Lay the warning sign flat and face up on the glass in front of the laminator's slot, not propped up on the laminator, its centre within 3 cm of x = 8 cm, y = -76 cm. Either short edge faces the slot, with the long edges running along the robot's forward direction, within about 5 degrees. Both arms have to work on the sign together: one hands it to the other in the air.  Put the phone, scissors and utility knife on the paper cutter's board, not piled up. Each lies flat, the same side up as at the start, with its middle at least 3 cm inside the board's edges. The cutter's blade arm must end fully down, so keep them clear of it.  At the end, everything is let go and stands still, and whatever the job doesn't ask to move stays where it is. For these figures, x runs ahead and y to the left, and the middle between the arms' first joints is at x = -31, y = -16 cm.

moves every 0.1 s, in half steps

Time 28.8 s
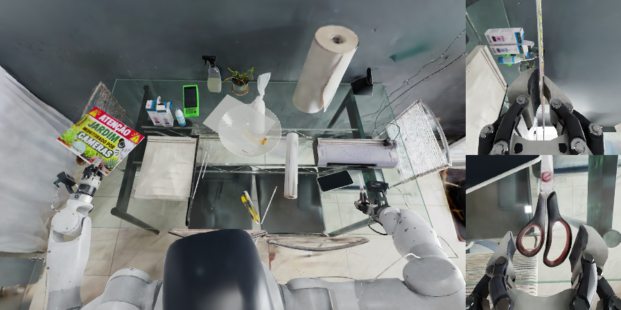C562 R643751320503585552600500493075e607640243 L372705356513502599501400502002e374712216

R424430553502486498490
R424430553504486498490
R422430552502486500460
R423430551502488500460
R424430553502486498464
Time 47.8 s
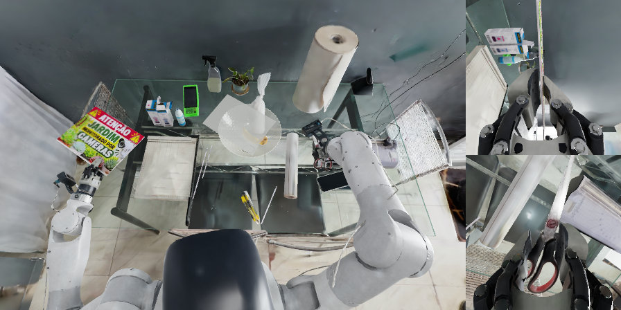C562 R585713367497589545585478548031e578627267 L372705356513502599501400502002e374712216

R309512601503462477490e416522588
R269532590504460481490e410536591
R234552566503458488490e404548588
R204568533500456496490e399560582
R189578496496458504490e398570572
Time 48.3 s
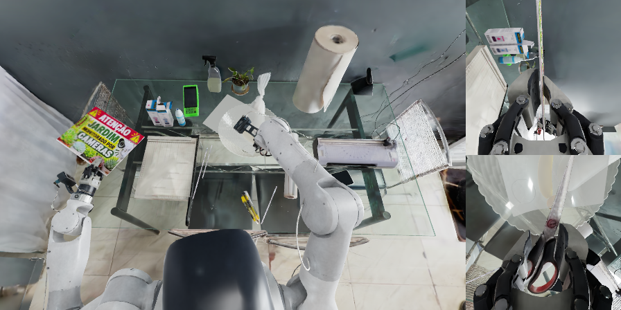C562 R523722384493588546561467572031e555637287 L372705356513502599501400502002e374712216

R185582459493460513490e398578560
R193580424490464519490e403582548
R214570397486470522490e407582533
R242554379483474524490e414578522
R276538373481480526490e425572511
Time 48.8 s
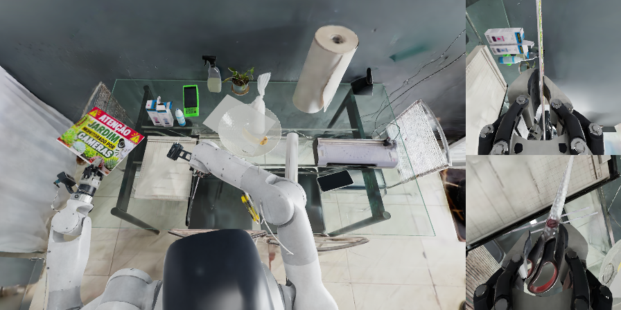C562 R453738362467589532543484589031e532655297 L372705356513502599501400502002e374712216

R315524379481486524490e438562503
R357514394482490520490e450550500
R398506419486492514490e464538498
R442504452491496509490e478524499
R476500483496500504490e492510499
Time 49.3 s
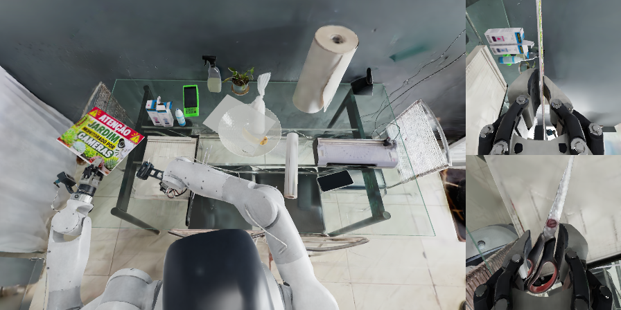C562 R426741343454587519537499593031e522665297 L372705356513502599501400502002e374712216

R496500498
hold
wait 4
R498510500
R500518500
R502538498
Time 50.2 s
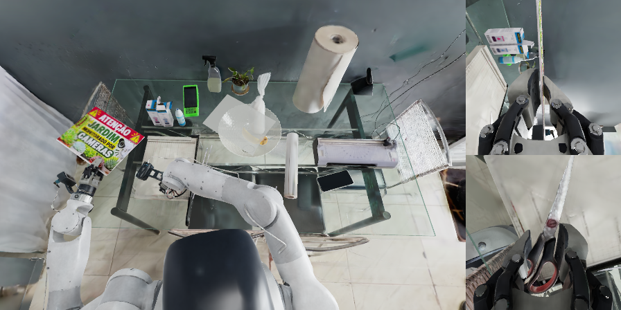C562 R425743343453586519538500593031e522666297 L372705356513502599501400502002e374712216

R502552500
R502554498
R502546500
R502528500
R502516498
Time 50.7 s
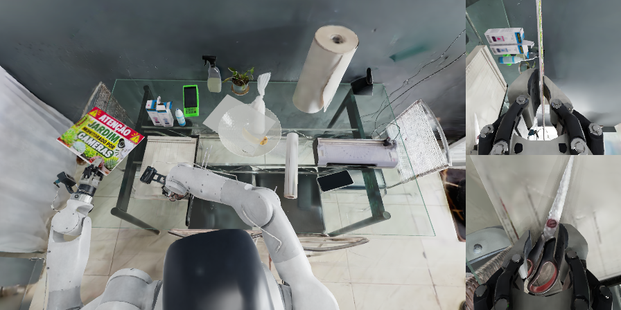C562 R426753342454587519538500593031e520671298 L372705356513502599501400502002e374712216

R500506500500500500514
R502504500500502500514
R502502502500502500512
R502500500
R502488502e497484494
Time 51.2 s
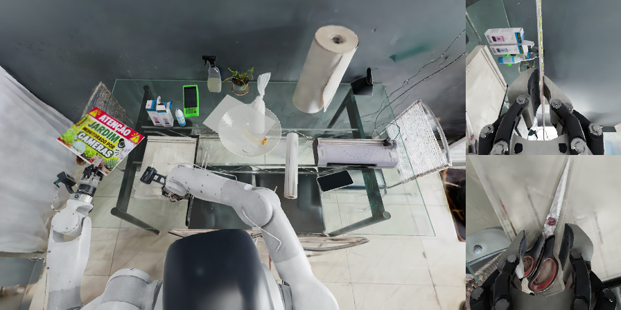C562 R425753342454586519539500592044e521671298 L372705356513502599501400502002e374712216

R504476502e499476494
R520456514504504500506
R534442518502508500506
R558430533502516500513
R571430540502520500510
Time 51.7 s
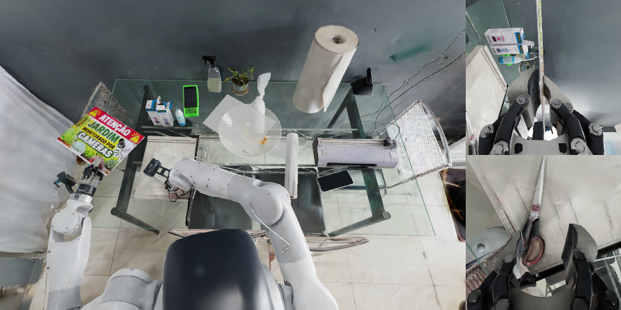C562 R434741347456586524546500589055e527661298 L372705356513502599501400502002e374712216

R580430545502522500515
R580432543502522502510
R580432543502522502515
R579432541500522502510
R579432541502522502515
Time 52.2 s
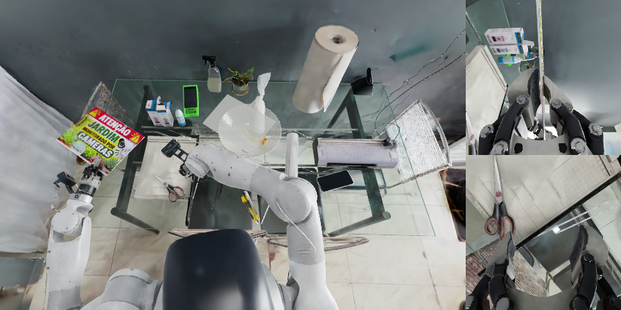C562 R454725358460586533563499578077e542650297 L372705356513502599501400502002e374712216

R580432543502524500511
R577434541502522500516
R575434541502522502511
R560452531502516502509
R541466521502510500500
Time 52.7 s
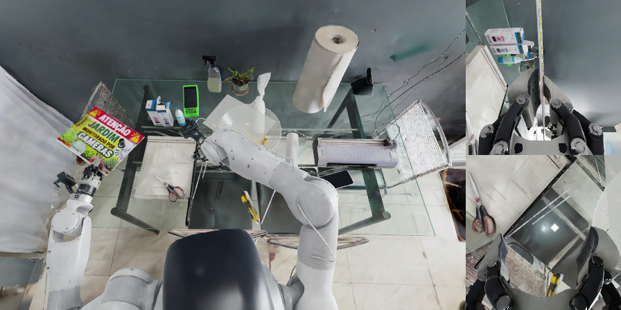C562 R471711366466585540575499566096e552644294 L372705356513502599501400502002e374712216

R521486508
R509492505
R504498502
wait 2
R506500503498504502500e502500500
R516504512498510504500e506498499
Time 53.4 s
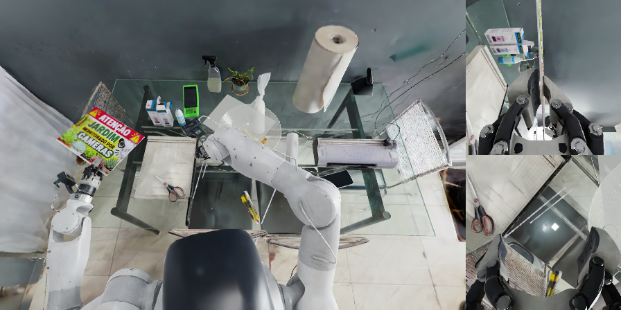C562 R473710367466585540576500564097e553643293 L372705356513502599501400502002e374712216

R531506525499518508500e512496497
R551510536499528510500e517492494
R572514548499538512500e523490491
R595518557500546514500e527490491
R622520564502554514500e533488488
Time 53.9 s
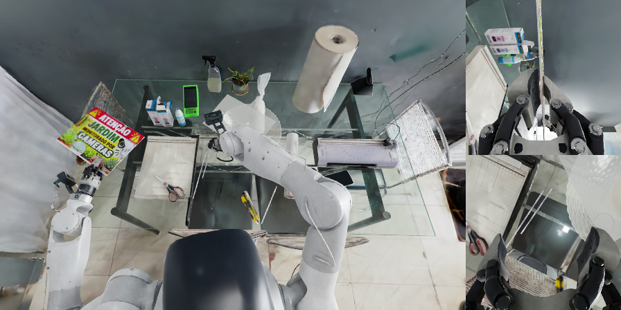C562 R489713378470581550593512536097e559641291 L372705356513502599501400502002e374712216

R653522565503562512500e537488486
R680526557503568508500e538488483
R705528546503574506500e538488481
R725530530502578502500e540488479
R742534506500578496500e540490479
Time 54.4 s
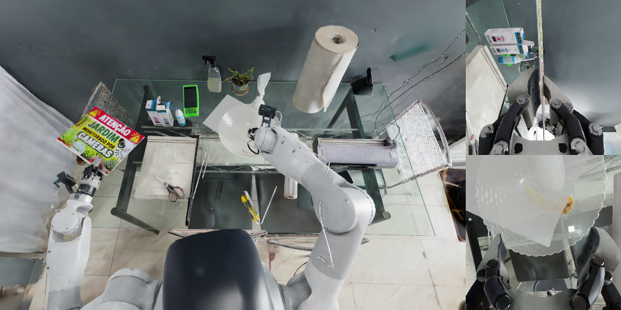C562 R537720390503579562594518473097e568638287 L372705356513502599501400502002e374712216

R749536477497578494500e542490477
R748534449495578491500e541490475
R737534424493574489500e539492475
R714532404490568487500e535494476
R690528389488564487500e532494478
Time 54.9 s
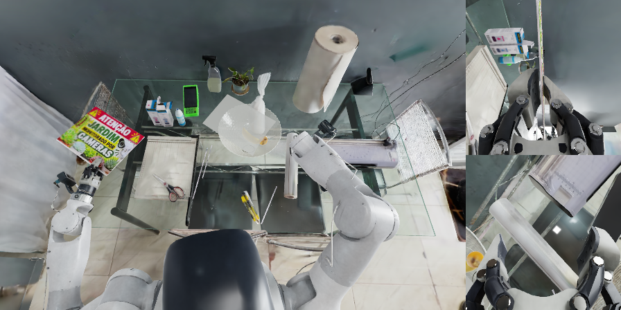C562 R595728373545580541558509419097e578637281 L372705356513502599501400502002e374712216

R658524385487556489500e528496479
R628520392485546490500e526498481
R598516406487536491500e520498486
R568510428491526495500e515498488
R539506455494514497500e509498491
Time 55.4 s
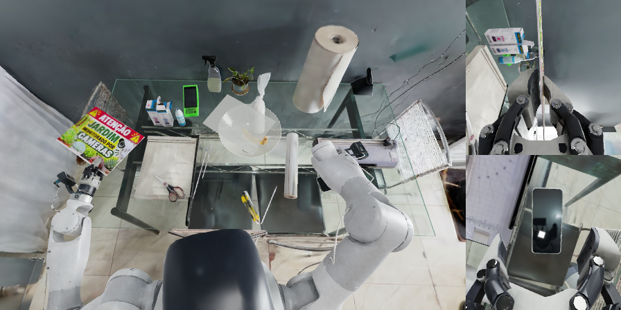C562 R621733350560579514528496404097e583636278 L372705356513502599501400502002e374712216

R516502484498506498500e504500498
R504500496
hold
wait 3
R500510500
R500518502
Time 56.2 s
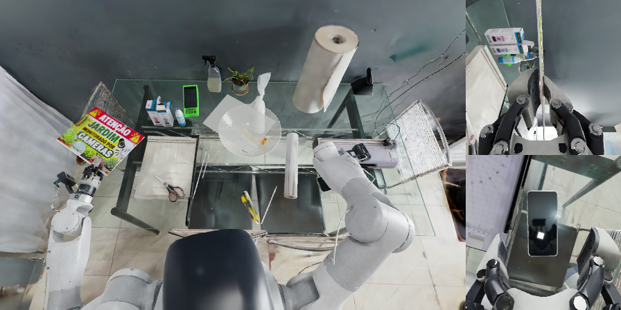C562 R622733349561578513526496404097e583637278 L372705356513502599501400502002e374712216

R500538500e473508525
R500550500e466512534
R504552498
R504554498
R500554500
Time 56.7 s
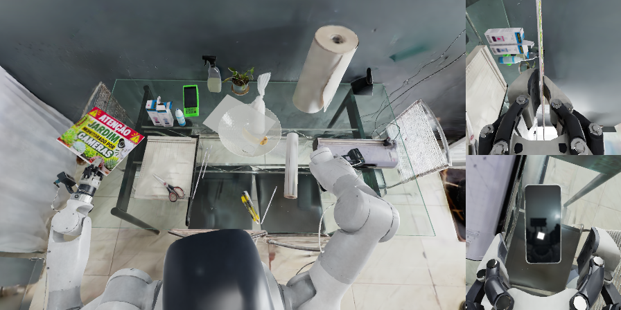C562 R622745349561578513526496403097e579641284 L372705356513502599501400502002e374712216

R500556500e484528532
R498558500e482530532
R502552500
R500534498
R498528500
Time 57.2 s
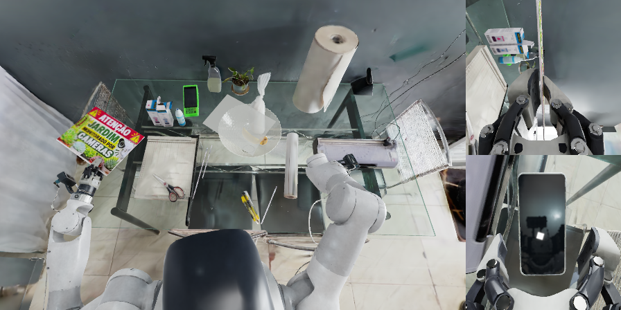C562 R623756349561578513526496403097e577647290 L372705356513502599501400502002e374712216

R498530502
R498532500
R498524500
R496520502
R496518502
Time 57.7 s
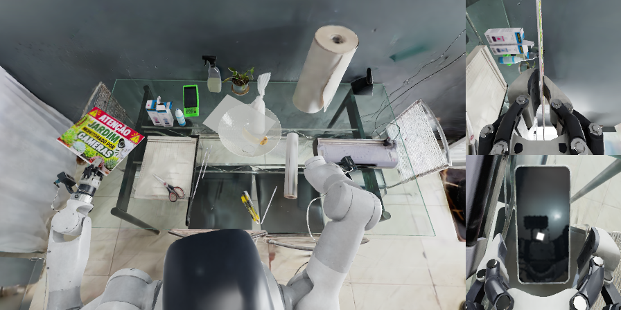C562 R623761349561578513526496403097e577650292 L372705356513502599501400502002e374712216

R496516500
R498514500
R498512500
R498512500
R496512502
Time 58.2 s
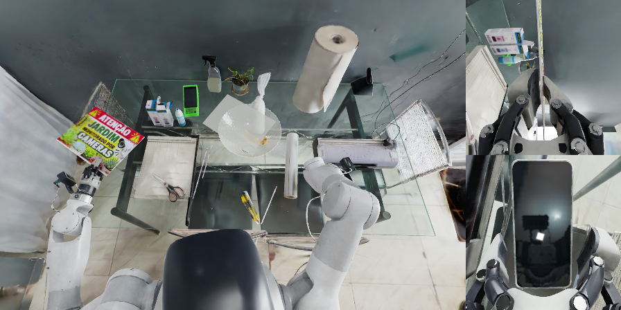C562 R623764349561578513526496403097e577652292 L372705356513502599501400502002e374712216

R496508502500500502460
R498504502500500500460
R498500500500500500460
R498500500500500500460
R496500502500500500460
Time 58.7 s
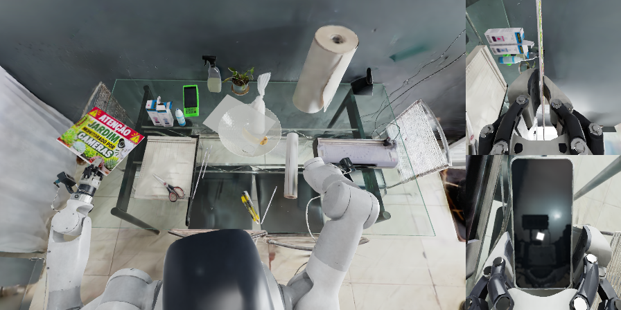C562 R623765349561579512525496403082e578652293 L372705356513502599501400502002e374712216

R496500502500500500460
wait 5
R500496500
R500490500
R500482500
R502474502
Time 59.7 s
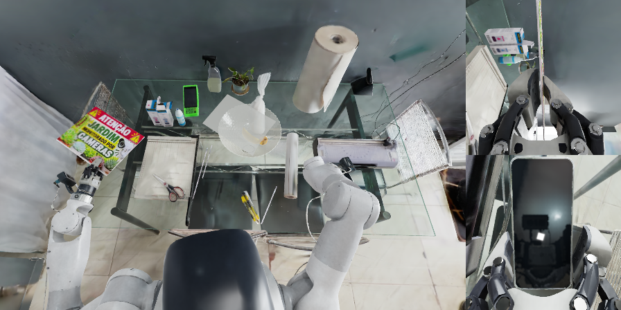C562 R622763349560579512525495403082e577652292 L372705356513502599501400502002e374712216

R504482502
R504490502
R502496500
R502496500
R504496500
R504496500
hold
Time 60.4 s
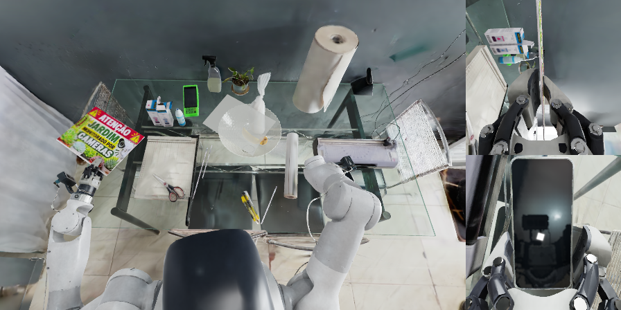C562 R622761349561579512525496403082e577649291 L372705356513502599501400502002e374712216

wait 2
R499488494
R496478486
R489456479500498500490
R483440472
R462426484500488500490
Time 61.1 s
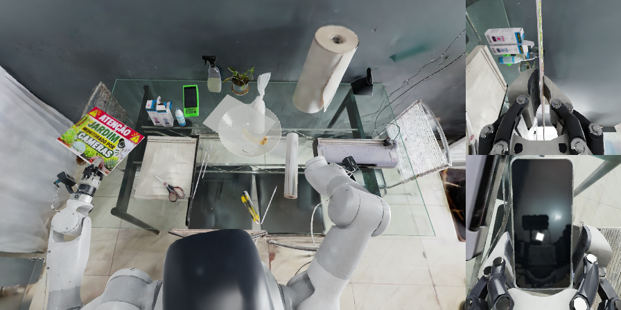C562 R619752345560579513528495404082e576641286 L372705356513502599501400502002e374712216

R441422499500480500490
R423420513502474502490
R416420520502472502490
R412418520502472500490e450446456
R412418522502472500490e446450456
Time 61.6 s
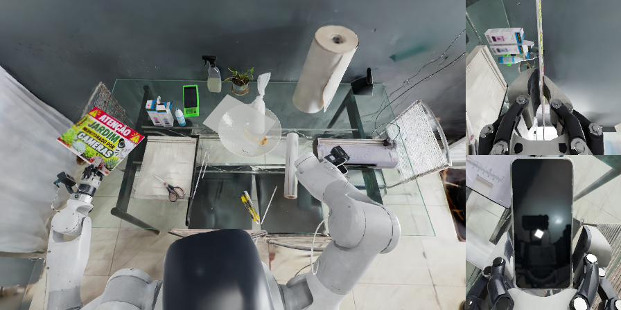C562 R600732348555579527548495413082e568627275 L372705356513502599501400502002e374712216

R416418522502470500490
R418422520500472500490
R435440516500480500490e460472465
R453456514502486500490e459480475
R481478506502492500490
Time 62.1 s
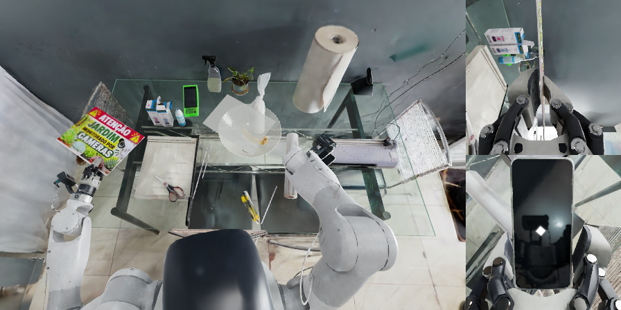C562 R585718351550579536564495423082e559620266 L372705356513502599501400502002e374712216

R492492503
hold
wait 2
R493500507502496500490e498502502
R477500527502488500490e497504508
R454502550504476498490e494510519
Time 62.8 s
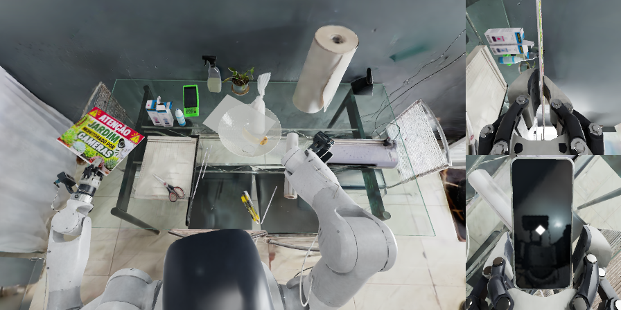C562 R582717355548578541569496427082e559620267 L372705356513502599501400502002e374712216

R424504573506464497490e489514529
R393508585506454499490e486520536
R366512592508444501490e485524542
R340516591506436501490e481528547
R316520580504432502490e480534549
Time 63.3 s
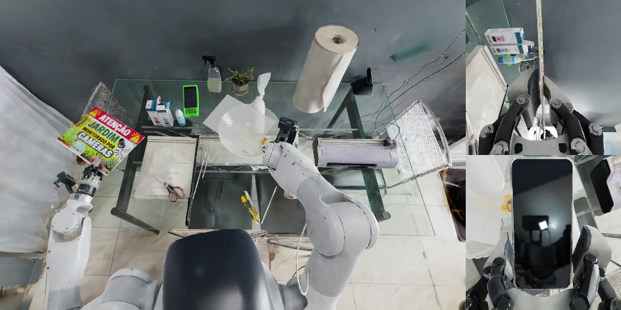C562 R551718377523574563595499467082e555626276 L372705356513502599501400502002e374712216

R296522566504428502490e480538551
R286526543502424504490e478542551
R281528522500424504490e478544549
R289526501500426502490e477548547
R297524484500428504490e477548545
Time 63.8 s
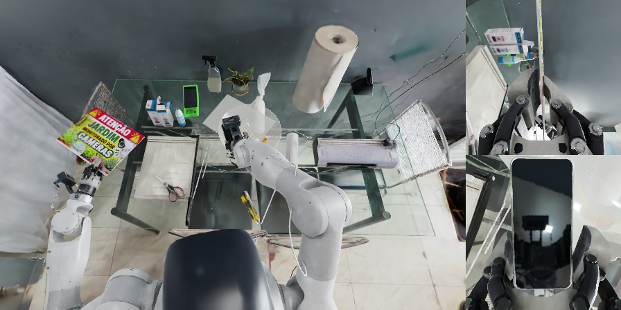C562 R499723384477572565594499535082e550636287 L372705356513502599501400502002e374712216

R315522469500432502490e479548541
R338520461500438500490e480548537
R360516456500446502490e481546530
R382512458502452502490e483542526
R407510461502460500490e484538522
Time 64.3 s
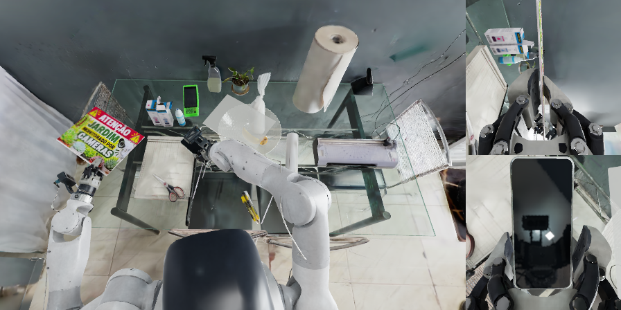C562 R464727375449572547565496576082e546646295 L372705356513502599501400502002e374712216

R430510468500470500490e488532518
R449506476500478500490e489524513
R470504485500488500490e493516507
R485502494e496508502
R494502497
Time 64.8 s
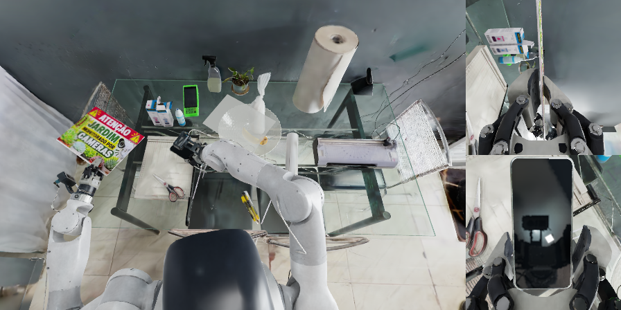C562 R456728371444572540554495584082e544650297 L372705356513502599501400502002e374712216

R496502498
R496502498
R496502498
R496502496
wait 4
R494506499
R488510497
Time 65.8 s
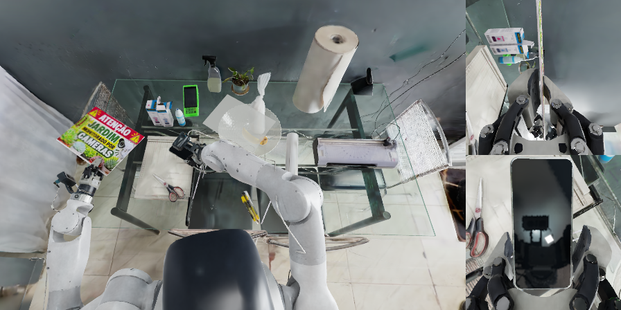C562 R455729371443572540554496584082e543651297 L372705356513502599501400502002e374712216

R473518497
R463524496
R457530493
R455532495
R455532495
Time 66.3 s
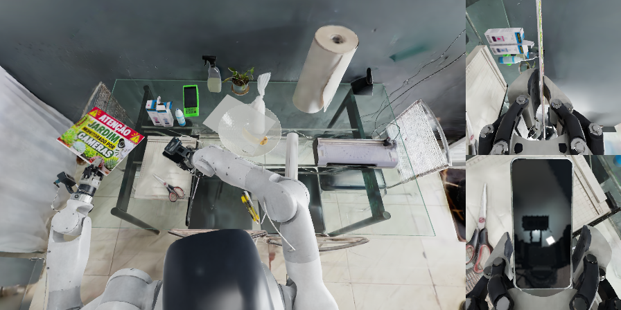C562 R445736369443572540553496584082e536657299 L372705356513502599501400502002e374712216

R455532495
R457532497
R459532497e470542506
R459534497e470544504
R455532493
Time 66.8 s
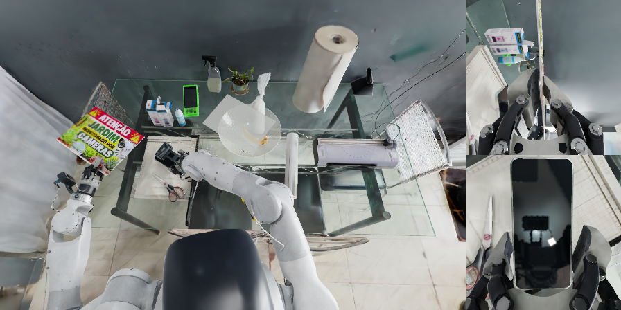C562 R434744368443572540554496584082e527666299 L372705356513502599501400502002e374712216

R461534495
R470538498
R484538502
R494538501
R500524504
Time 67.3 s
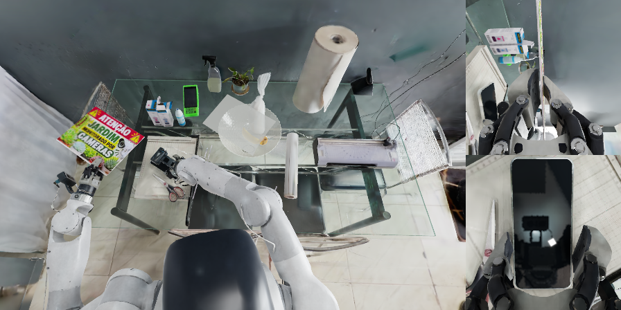C562 R428752366443572540554496584082e521674298 L372705356513502599501400502002e374712216

R502514504
R502504504502500500514
R502502504502500500514
R502500502500500500513
R504500504
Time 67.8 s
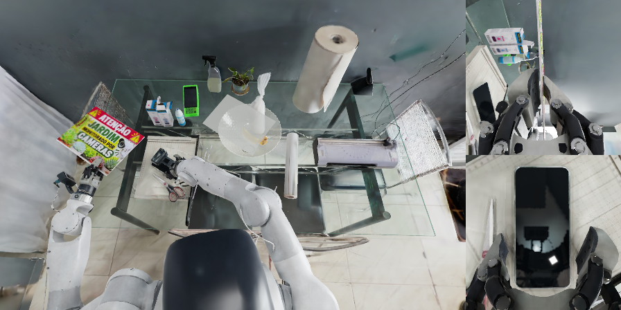C562 R428753367443571540554496584095e521674298 L372705356513502599501400502002e374712216

R506488503
R506476503
R520450502500500500484
R536432500500500500484
R541438503502502500481
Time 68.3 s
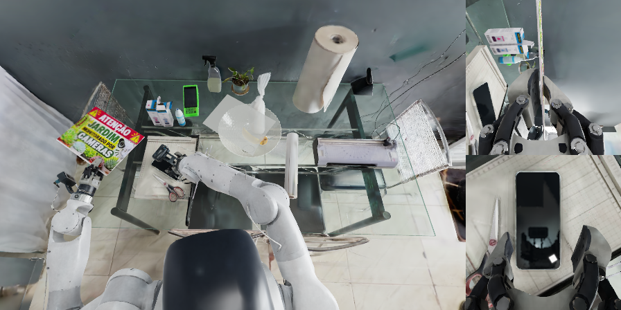C562 R432743367443572540554496584079e526667299 L372705356513502599501400502002e374712216

R534456502502500500490
R518480498500500498494
R508490501
hold
hold
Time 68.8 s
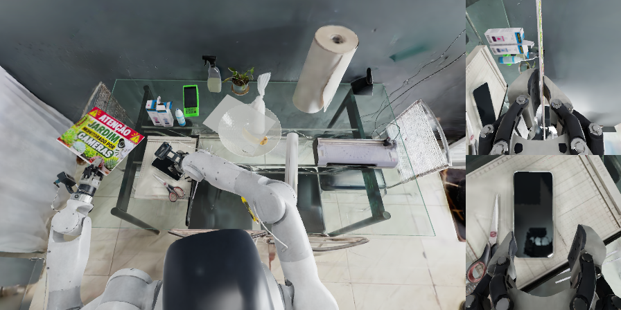C562 R436739366443572540554496584071e530662299 L372705356513502599501400502002e374712216

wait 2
R504494502498504504500 L504500502
R508486501499506506500 L510500503500502500498
R516476500497514512500 L523498505500506500498
R520468500494520517500 L531496506500508500498
R526466497490524521500 L539494509500510500498
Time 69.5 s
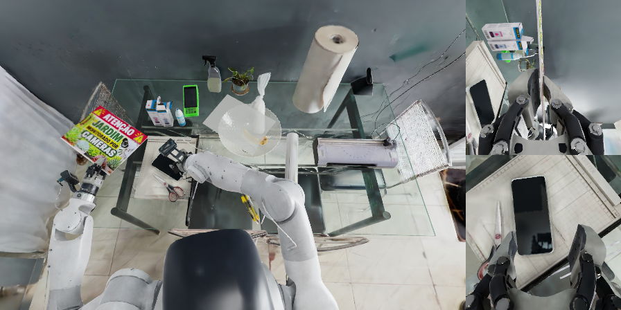C562 R439734367441567545564505577071e536659300 L376704357517502599501400502002e373712217

R530462496491526525500 L546494511500512500498
R532464494491528525500 L550494512500514500498
R532466494491528525500 L552496512500514500498
R533468492491526527500 L552494512502512500498
R536470494491524529500 L554494512502512500498
